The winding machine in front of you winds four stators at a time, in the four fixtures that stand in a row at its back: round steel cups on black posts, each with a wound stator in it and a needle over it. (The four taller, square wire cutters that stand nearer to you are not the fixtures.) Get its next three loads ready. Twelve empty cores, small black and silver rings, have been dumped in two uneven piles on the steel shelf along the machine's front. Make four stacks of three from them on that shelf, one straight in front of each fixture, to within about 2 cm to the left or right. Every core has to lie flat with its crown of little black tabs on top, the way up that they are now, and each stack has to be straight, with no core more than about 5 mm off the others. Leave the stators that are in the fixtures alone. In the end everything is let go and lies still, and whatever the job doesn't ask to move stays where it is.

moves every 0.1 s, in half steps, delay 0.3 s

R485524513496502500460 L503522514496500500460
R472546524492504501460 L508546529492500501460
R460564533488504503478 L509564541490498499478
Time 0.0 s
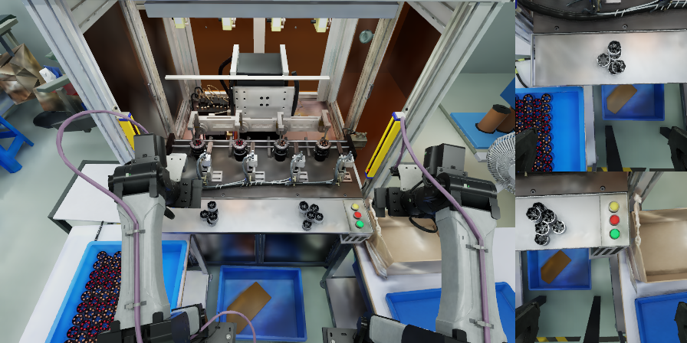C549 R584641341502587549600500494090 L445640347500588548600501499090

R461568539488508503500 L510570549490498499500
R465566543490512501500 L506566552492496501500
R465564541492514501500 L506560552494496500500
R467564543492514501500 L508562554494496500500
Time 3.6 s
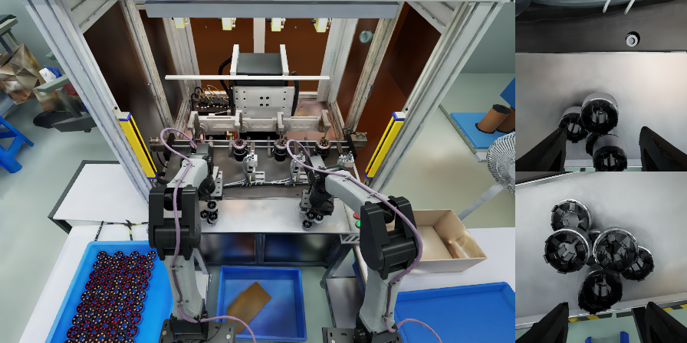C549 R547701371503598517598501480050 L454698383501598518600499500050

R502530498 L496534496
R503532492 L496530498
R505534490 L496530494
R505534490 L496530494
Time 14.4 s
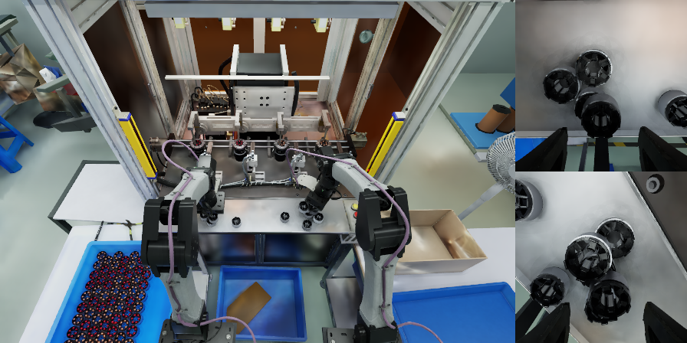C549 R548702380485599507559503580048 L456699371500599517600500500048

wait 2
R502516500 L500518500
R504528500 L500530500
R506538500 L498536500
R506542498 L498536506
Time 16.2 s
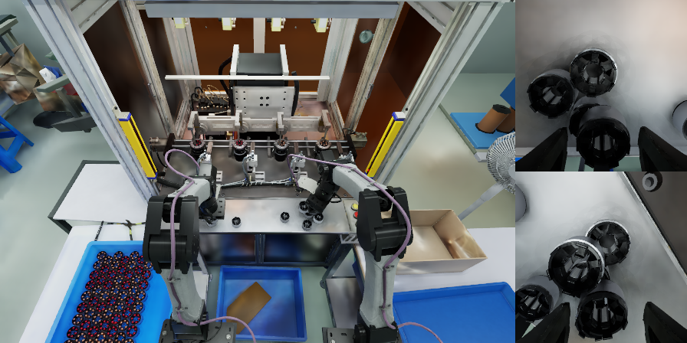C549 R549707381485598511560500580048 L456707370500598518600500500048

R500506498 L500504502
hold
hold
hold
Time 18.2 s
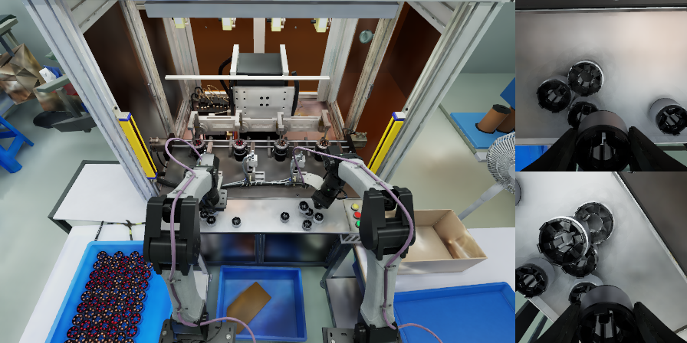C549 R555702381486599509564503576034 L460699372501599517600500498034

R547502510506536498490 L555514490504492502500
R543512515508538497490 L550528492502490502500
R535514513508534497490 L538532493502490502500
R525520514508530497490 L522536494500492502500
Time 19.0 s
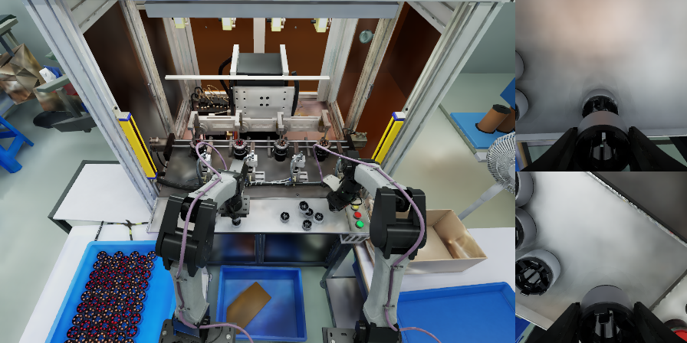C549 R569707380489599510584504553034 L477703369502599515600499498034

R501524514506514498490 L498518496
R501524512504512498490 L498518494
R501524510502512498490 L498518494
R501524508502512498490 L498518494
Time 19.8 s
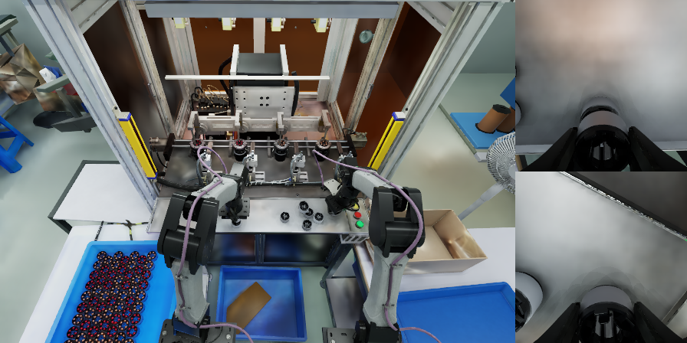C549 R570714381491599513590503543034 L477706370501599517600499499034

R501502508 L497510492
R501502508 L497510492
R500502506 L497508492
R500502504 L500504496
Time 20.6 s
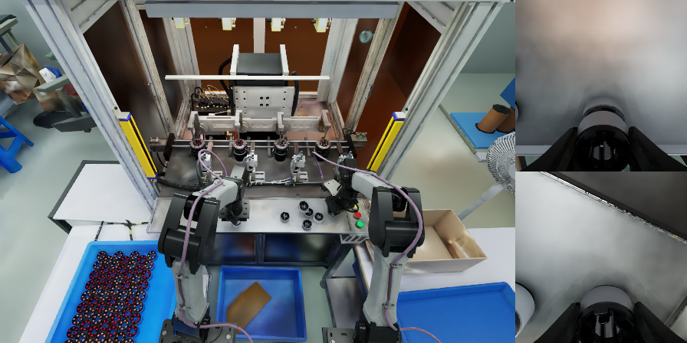C549 R571715381492599514592501540034 L477708369500599516600500500034

hold
hold
hold
hold
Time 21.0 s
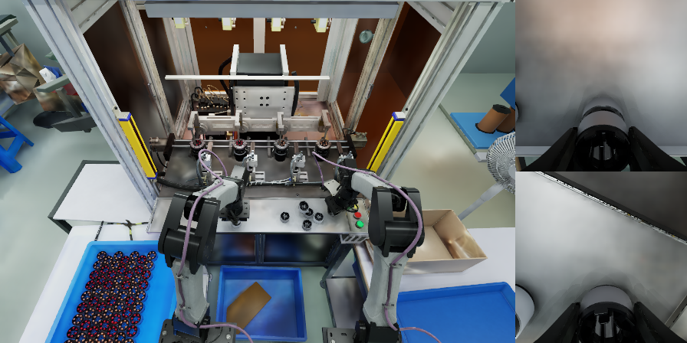C549 R571716382493599515592501540034 L477708369499599517600500500034

R500500500498500500516 L500498500500500498516
R500500500498500500516 L500498500500500498516
R500500500500500500512 L500498500500500500511
hold
R500496504
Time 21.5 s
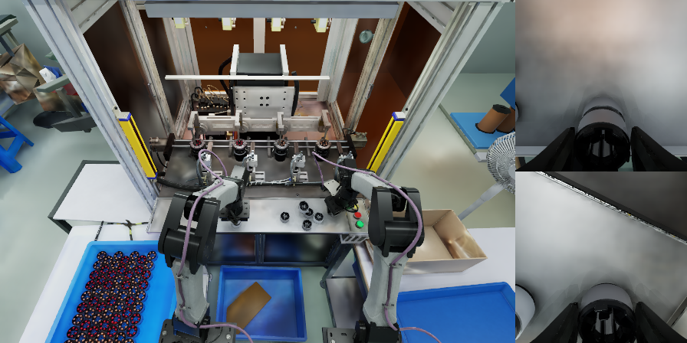C549 R571716382493599515592501540043 L477708369499599517600500500043

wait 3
R500448502 L500450500
R500400502 L500400500
R470394504502514500500 L476410506502488498500
R442404500502526500500 L450438508506474498500
R427434490500532502500 L437484495500468500500
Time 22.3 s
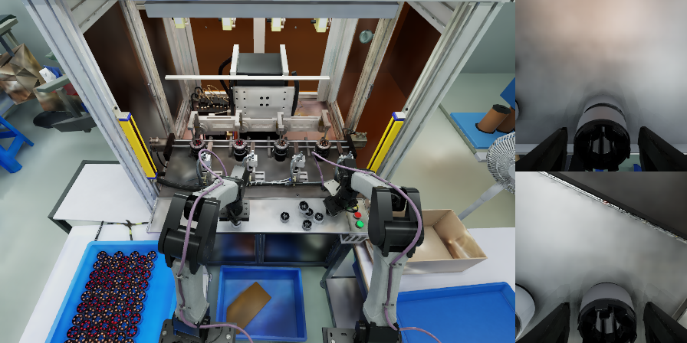C549 R571715382493599514592501540048 L477707368499599515600501500048

R421460484498538502500 L423514492494462500500
R431468489498542500500 L425518496496462500500
R440466497502544500500 L432518499498464500500
R460466501504534500500 L450514502500474502500
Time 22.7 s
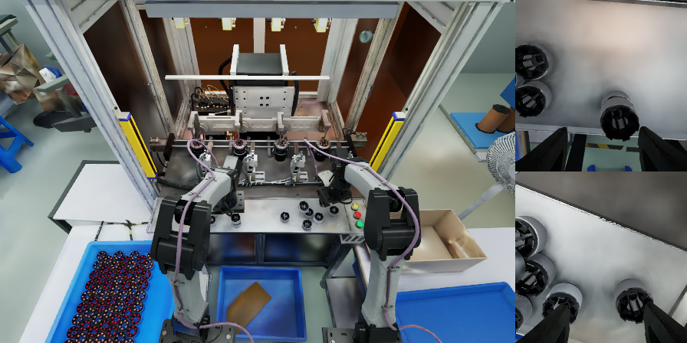C549 R561704383493599515594501533048 L471698370499598518599500510048

R470474502504532500500 L460516505502478502500
R476480502502528498500 L466518507502480502500
R476480504504526498500 L464520505502480502500
R476484504504522498500 L466520505500482502500
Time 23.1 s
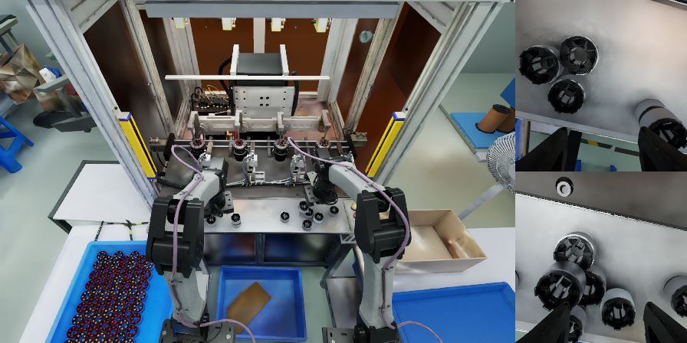C549 R550703382495599515598502519048 L462700369496599515597500525048

R480490500502518498500 L470520504500484502500
R486492501500516498500 L474520504498486502500
R490492505500514498500 L474522502498486502500
R488496505500514498500 L474522500498488502500
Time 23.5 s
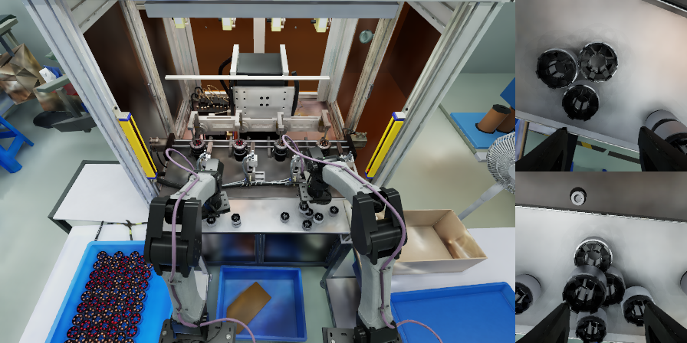C549 R545702382497599516600502507048 L458702370495599516594499534048

R488500501500512498500 L474522500498488502500
R492502499498510496500 L478520500498490502500
R498500498498508496500 L484516501498492502500
R502500502500506496500 L488514499498494502500
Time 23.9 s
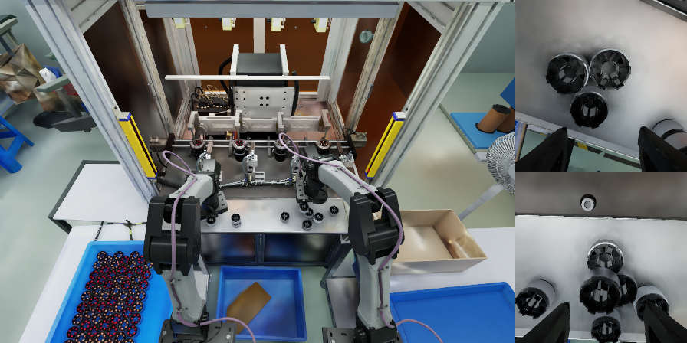C549 R542701382498598517600502501048 L456703370494599516592499538048

R506498502 L488512499498494502500
R506498502 L488512499
R506498500 L488512499
R504498500 L490512497
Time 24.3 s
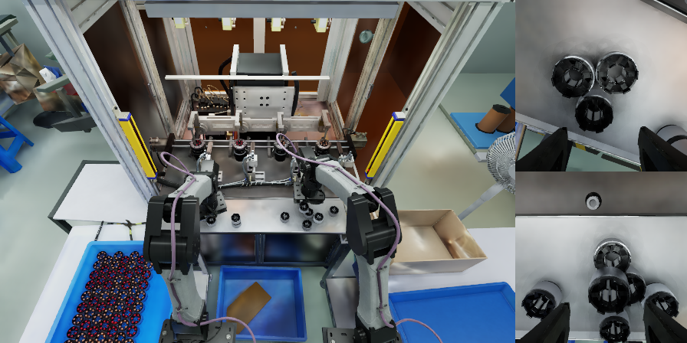C549 R541701382499599517600502498048 L455704371494598516592499540048

R504498500 L494508498
L498504498
hold
hold
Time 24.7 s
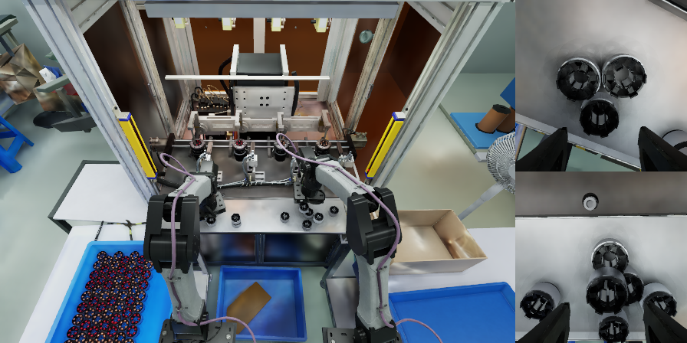C549 R541701382500599517600501497048 L454705370493599515591500542048

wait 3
R498516500 L500514500
R498528500 L498526500
R498536498 L498534500
R500544494 L498532502
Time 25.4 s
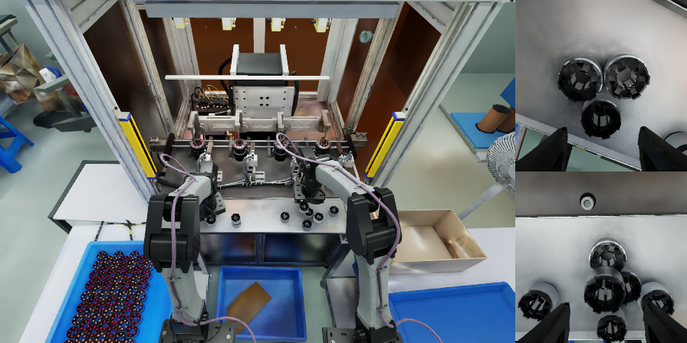C549 R542701382500599517600500497048 L454706370493599516591500542048

R500542496 L500524506
R498536498 L501518508
R498532500 L501516508
R498530498 L500518506
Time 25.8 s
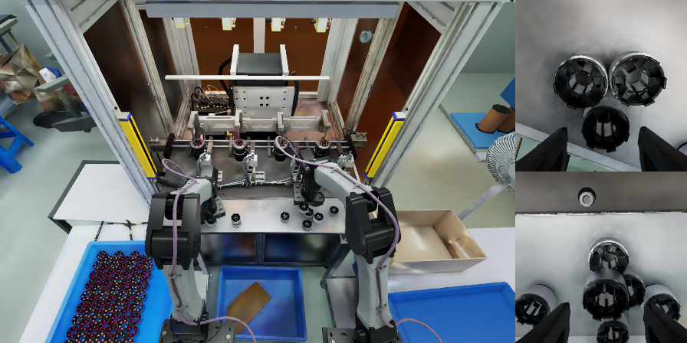C549 R541704381501599516600500497048 L453711369492599514590501543048

R500532496 L500518504
R500528496 L500514504
R502524496 L500508504
R500518498 L500502504
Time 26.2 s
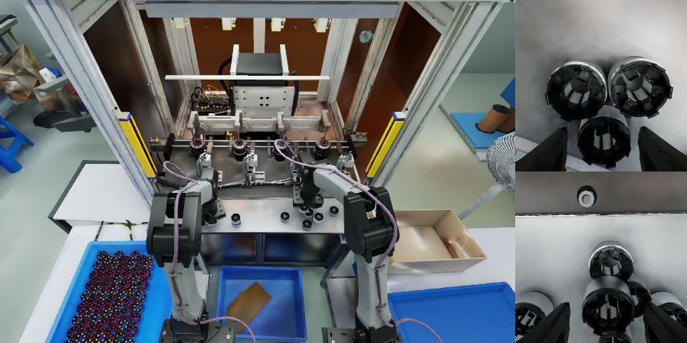C549 R541707381500599517600500497048 L453713370492599515590500543048

R502516496
R502516494
R502516494
R502512494
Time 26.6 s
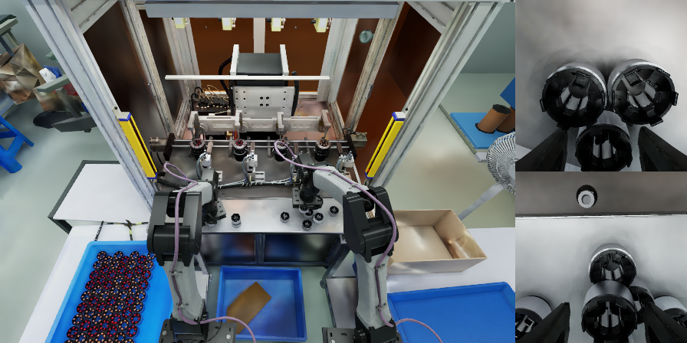C549 R541708382500599517600500497048 L453715370492599515590500543048

R500506498
hold
hold
hold
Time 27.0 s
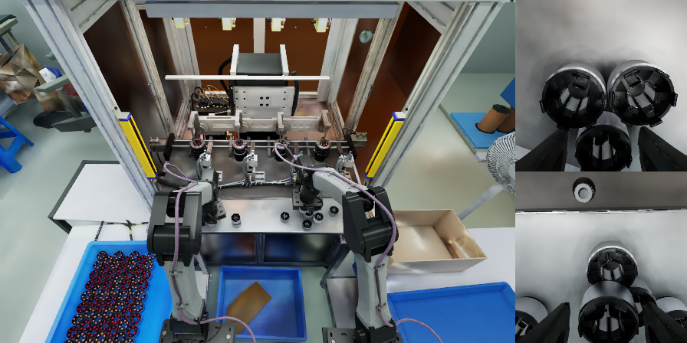C549 R541710381501599516600500497048 L453715370492598516590500543048

hold
R500500498498500500478 L500502500498502500478
R500500500498500500478 L500502500498502500478
R500500500500500500488 L500500500500502500488
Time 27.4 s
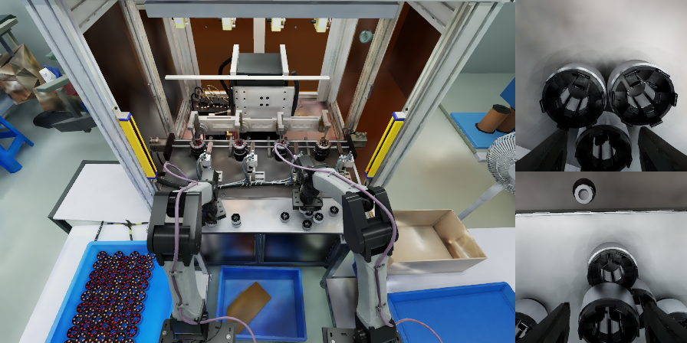C549 R541710381500599517600500497048 L453715370492599516590500543048

R500500500500500500493 L500500500500500500493
R500500502500500500493 L500500500500500500493
R500500500500500500493 L500500500500500500493
hold
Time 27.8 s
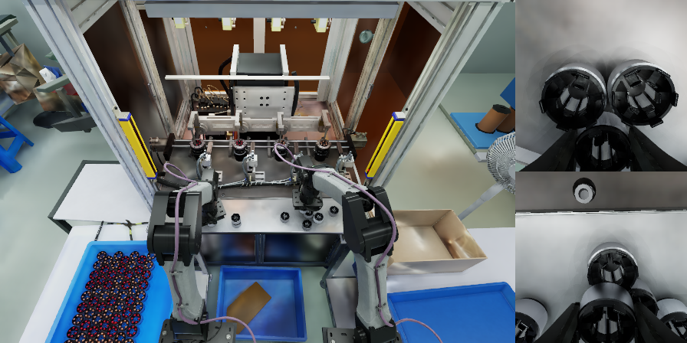C549 R541710381501599517600500497034 L453715370492599515591500542034

hold
R500450500 L502452496
R500402500 L503402492
R481404481 L475400494500514500490
R463424461 L446406502506528500490
R464454445 L440438501506530498490
R452472448 L436470497504540498504
R447480462 L440482501504548498500
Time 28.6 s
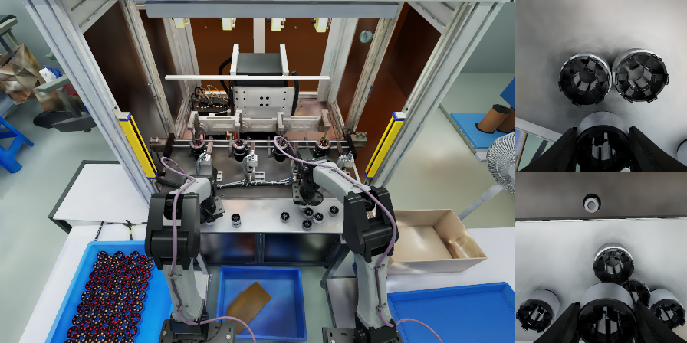C549 R539703382500599517600500497034 L451708369492599513592502540034

R456478475506504502490 L452482508508546497490
R457484493506504504490 L457496511508544497490
R467490511508504503490 L467508515508542497504
R469496520508504503490 L473516516508540497500
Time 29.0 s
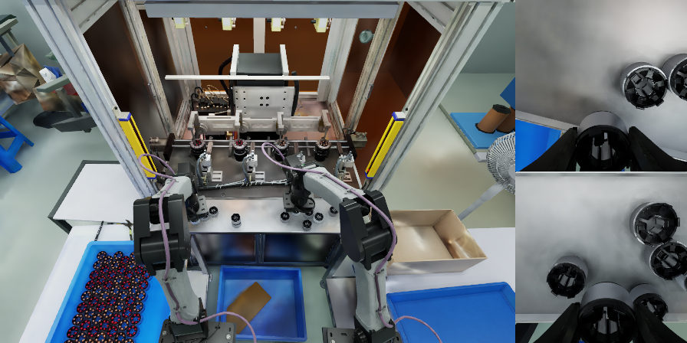C549 R531703373501599514600499499034 L438705367495599512596502527034

R472504524508504501490 L475520516508534497490
R475502520506502502490 L487510515508526497490
R485502515506502502490 L499510514508518497504
R493498517508502503490 L507512512508512495500
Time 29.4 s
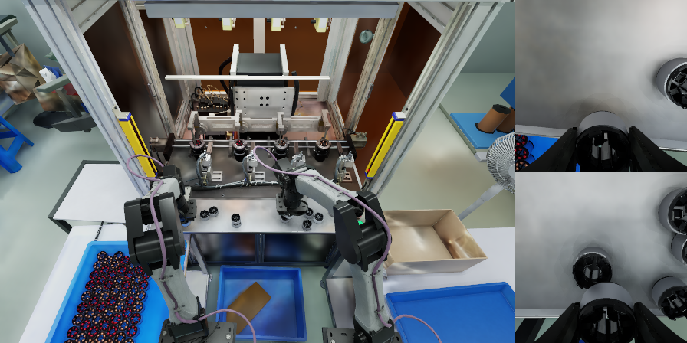C549 R525704372501599513600499498034 L430708367497599513600502510034

R497500516508502501490 L509516509506506496490
R499506512506502502490 L509518509506504496490
R501512508 L507514510506502496490
R502516504 L507514510506502498504
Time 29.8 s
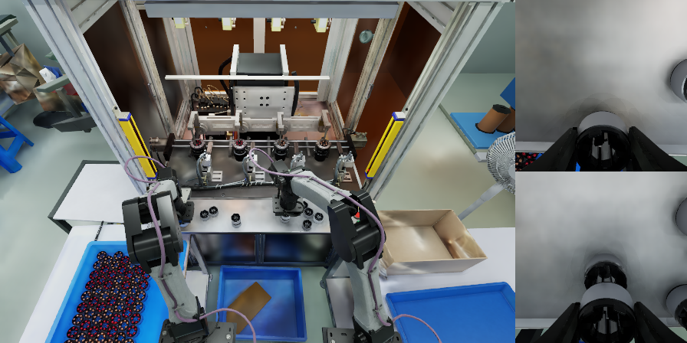C549 R523707373501599514600499498034 L429710367498599514600502501034

R502514504 L507510512506502498500
R502508504 L507506512506500498490
R502502506 L507500512506500498490
R502498504 L507498510506500498490
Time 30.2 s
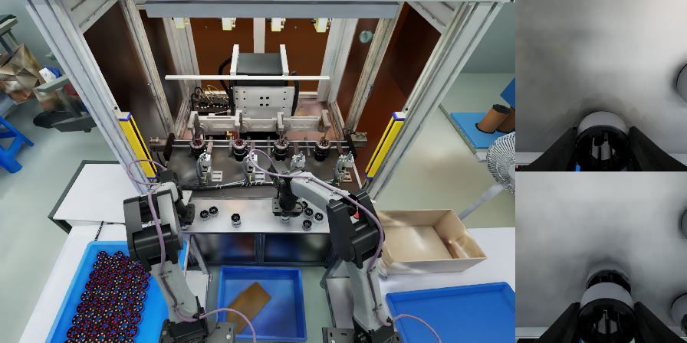C549 R523709373501599515600500498034 L429714367498599514600502501034

R502498504 L507496508506500496490
R502498504 L507496508
R502498502 L507496508
R504498502 L504496506504500498504
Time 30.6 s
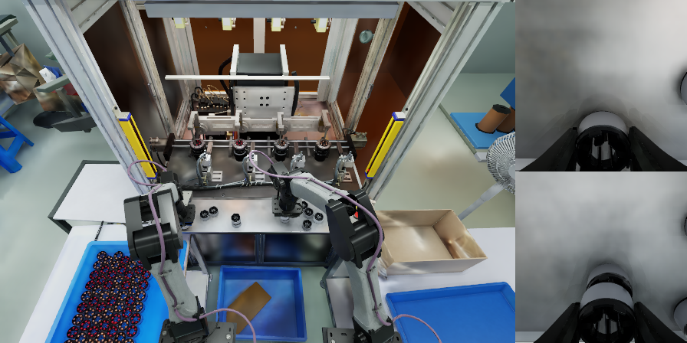C549 R523709374500599515600500498034 L429714368498599515600502501034

R504498502 L502496504502500500490
R502496502 L502496502500500500493
R500494502 L502496502500500500493
R500494502 L502496502500500500493
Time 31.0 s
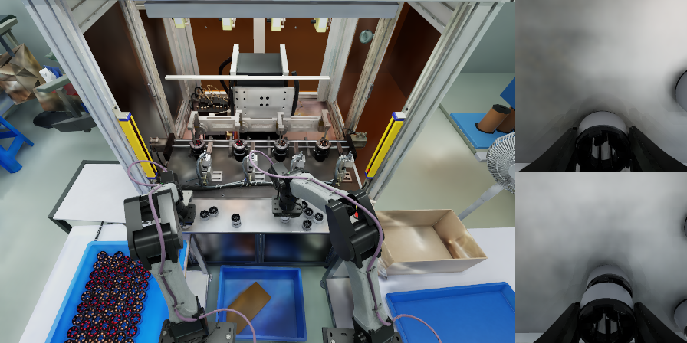C549 R523710374501599515600500497034 L429715368500599516600500500034

R500494502 L502496502
R500496502 L500496502
R500496502 L500496502
R500496502 L500496500
R498496500 L500496502
R498496500 L498496502
R500496500 L498496502
R500496502 L498496504
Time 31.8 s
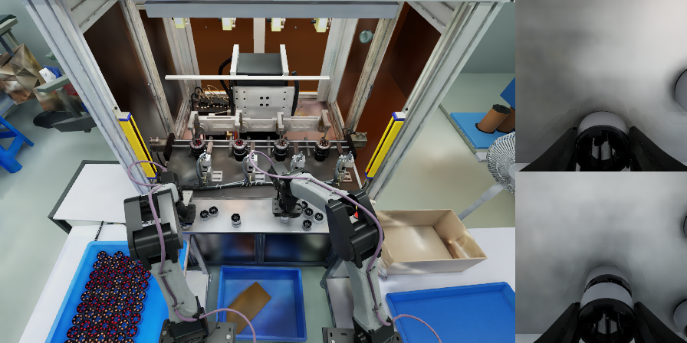C549 R523710374501599516600500497034 L429715368500599516600500500034

R500496502 L498496504
R500496500 L498496504
R500496500
R498496500
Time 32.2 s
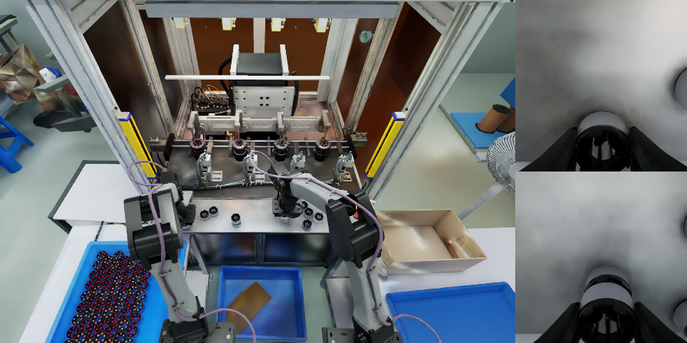C549 R523710374501599516600500497034 L429715368500599516600500500034

R498496500
R500496500
R500496502502500500516 L500500500500500500516
R500496500502500500516 L500498500502500500516
R500496500502500500512 L500500500502500500511
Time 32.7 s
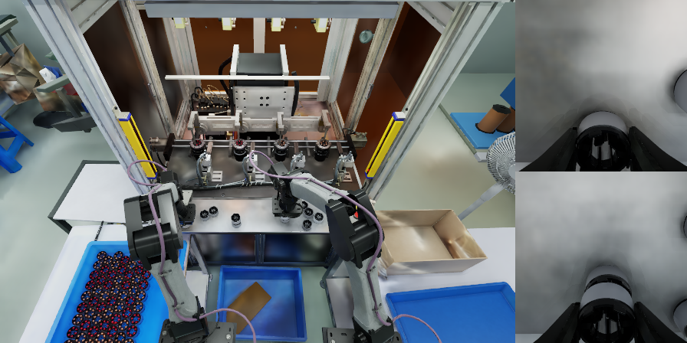C549 R523710374501599516600500497034 L429714368500599516600500500034

hold
hold
hold
hold
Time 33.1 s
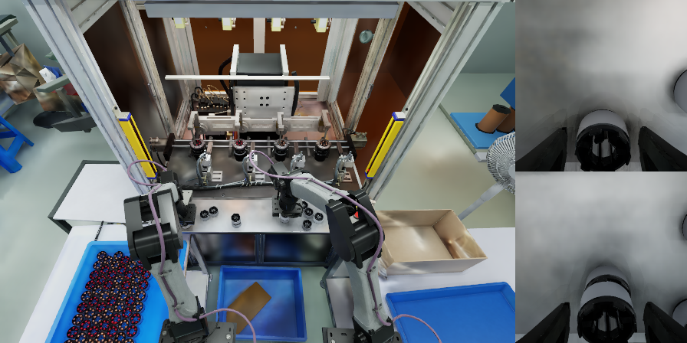C549 R523709374501599516600500497048 L429714369500599516600500500049

hold
R500452500500486500500 L502450498500516500500
R500402500500472500500 L502402496498532500500
R526414504500460502500 L516408505500546500500
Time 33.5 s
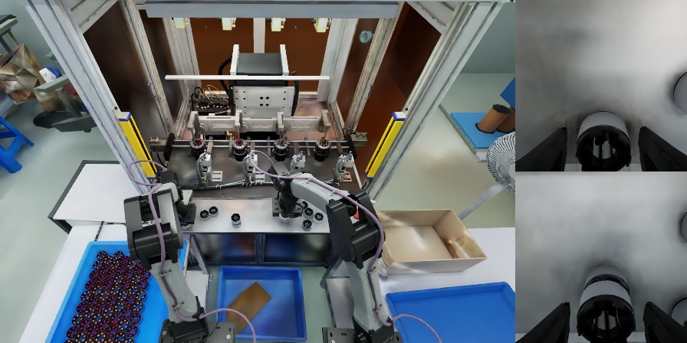C549 R523709374501599516600500497048 L429714369500599517600500500049

R552446502500454502500 L529440514500552500500
R561492489494462500500 L534490499492542499500
R573528484490460497500 L544516495488544499500
R567536489492454499500 L548520504490546499500
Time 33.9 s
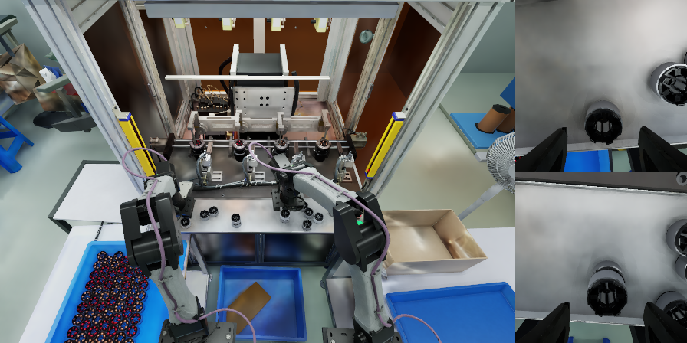C549 R523698376498598521600500508048 L429702372501598521599502488049

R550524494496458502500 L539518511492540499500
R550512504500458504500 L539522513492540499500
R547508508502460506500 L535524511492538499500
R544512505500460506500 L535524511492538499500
